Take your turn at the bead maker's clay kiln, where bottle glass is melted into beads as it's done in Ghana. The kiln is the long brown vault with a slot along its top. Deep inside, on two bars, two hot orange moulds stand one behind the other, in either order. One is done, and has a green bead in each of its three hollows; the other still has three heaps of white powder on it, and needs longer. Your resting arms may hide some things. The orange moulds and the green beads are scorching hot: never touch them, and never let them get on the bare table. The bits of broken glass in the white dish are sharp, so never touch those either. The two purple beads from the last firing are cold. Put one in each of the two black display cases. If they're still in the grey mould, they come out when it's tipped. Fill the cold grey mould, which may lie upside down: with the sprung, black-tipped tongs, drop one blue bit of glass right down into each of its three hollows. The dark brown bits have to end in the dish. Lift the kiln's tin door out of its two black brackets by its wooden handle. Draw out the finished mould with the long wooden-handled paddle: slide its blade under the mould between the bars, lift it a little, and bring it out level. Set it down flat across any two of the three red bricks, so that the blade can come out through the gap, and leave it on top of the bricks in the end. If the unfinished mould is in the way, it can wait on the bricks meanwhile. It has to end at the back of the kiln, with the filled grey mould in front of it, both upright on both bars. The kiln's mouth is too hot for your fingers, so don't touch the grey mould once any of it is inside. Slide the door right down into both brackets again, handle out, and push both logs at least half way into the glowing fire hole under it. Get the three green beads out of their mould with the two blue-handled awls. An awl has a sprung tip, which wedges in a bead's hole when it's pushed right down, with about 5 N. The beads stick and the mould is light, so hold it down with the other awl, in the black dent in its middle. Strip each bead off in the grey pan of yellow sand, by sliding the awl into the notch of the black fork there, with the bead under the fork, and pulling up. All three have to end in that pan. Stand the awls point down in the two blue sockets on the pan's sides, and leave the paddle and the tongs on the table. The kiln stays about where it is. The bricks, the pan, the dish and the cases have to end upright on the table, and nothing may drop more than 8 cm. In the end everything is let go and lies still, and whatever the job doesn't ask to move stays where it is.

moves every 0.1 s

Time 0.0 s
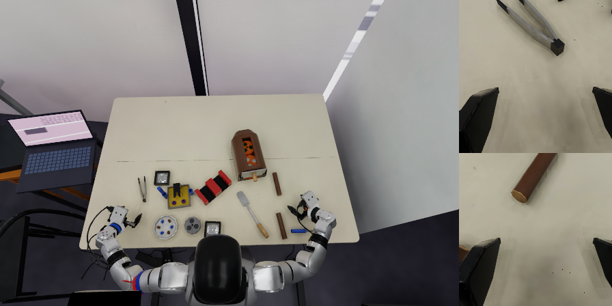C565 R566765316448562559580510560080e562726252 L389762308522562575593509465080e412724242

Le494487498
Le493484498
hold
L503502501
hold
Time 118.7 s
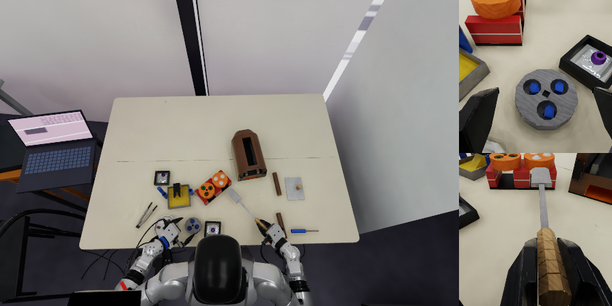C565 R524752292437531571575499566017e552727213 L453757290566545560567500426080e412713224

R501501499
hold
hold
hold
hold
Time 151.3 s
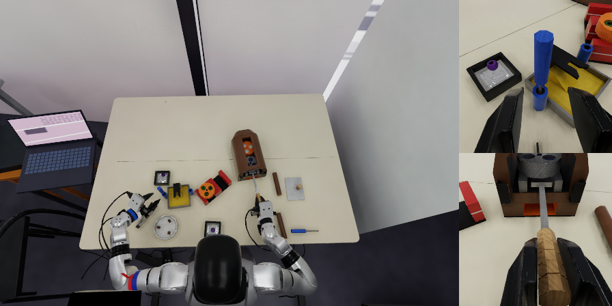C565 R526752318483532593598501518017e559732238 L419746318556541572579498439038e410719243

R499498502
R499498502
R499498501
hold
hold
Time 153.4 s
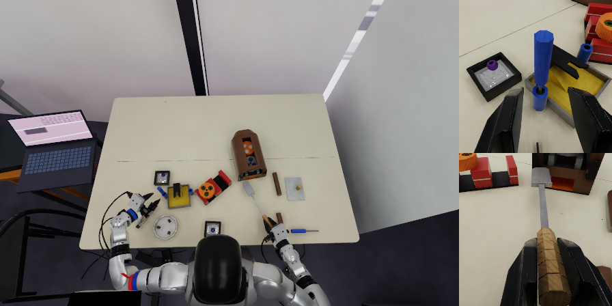C565 R530754294455531584588498548017e562714219 L419746318556541572579498439038e410719243

R471521473499485499490
R472522474498486500490
R478519479497490501490
R482516482497492501490
R490510489498496501490
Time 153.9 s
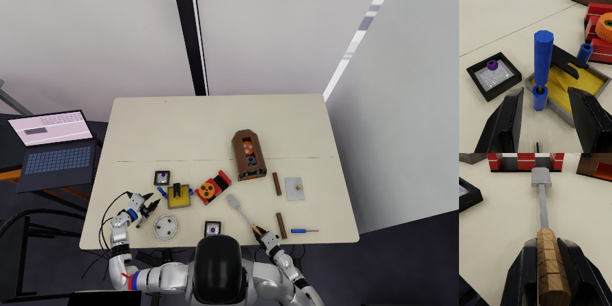C565 R520761287441532574578498563017e560719218 L419746318556541572579498439038e410719243

R496505493
R499503496
R500502496
R500502496
R500502497
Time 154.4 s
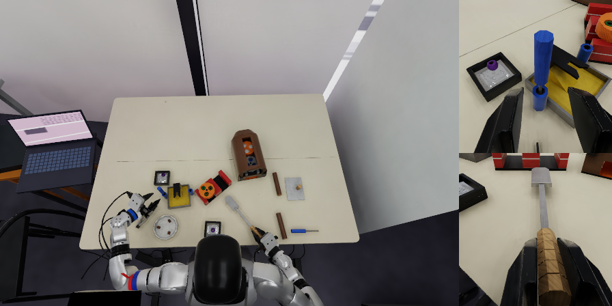C565 R519762286440532574577498564017e560719218 L419746318556541572579498439038e410719243

R500502497
R500501498
hold
hold
hold
R500504500
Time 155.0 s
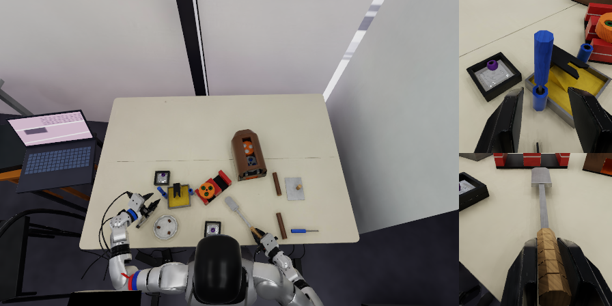C565 R519762285440532573577499563017e559719217 L419746318556541572579498439038e410719243

R500507500
R500509500
R499509499
R499509499
R499509499
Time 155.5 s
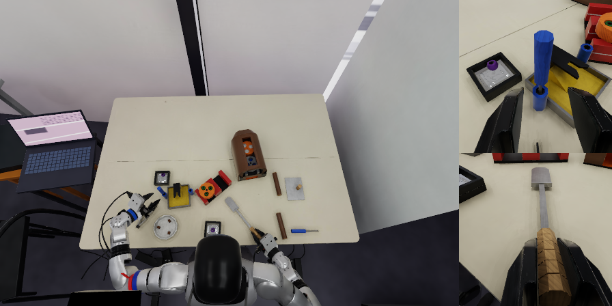C565 R519766285441532574578500563017e558722217 L419746318556541572579498439038e410719243

R500507499
R500504499500499499520
R500502499499499499520
R500502499499500499515
hold
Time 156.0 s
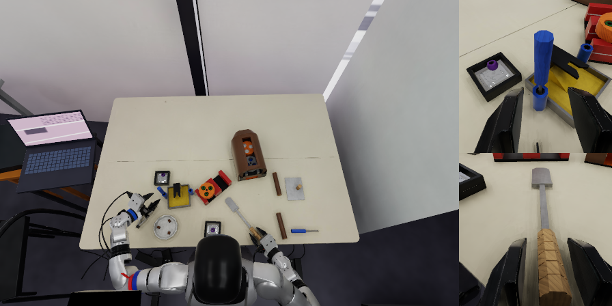C565 R519767285440532574578500563035e558722217 L419746318556541572579498439038e410719243

R500502499
hold
hold
hold
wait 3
R502487500
